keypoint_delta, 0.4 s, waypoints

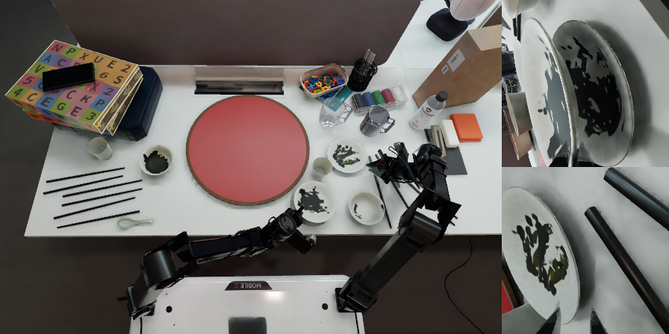R 429 981 421, -51 75 42, 58 66 -48, 18. L 168 961 251, 62 57 53, -43 82 -37, 4. Camera 1024, 1 92 39, 100 -1 0

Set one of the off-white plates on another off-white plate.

R500500500503503498497497502 L504517502497503498494511495
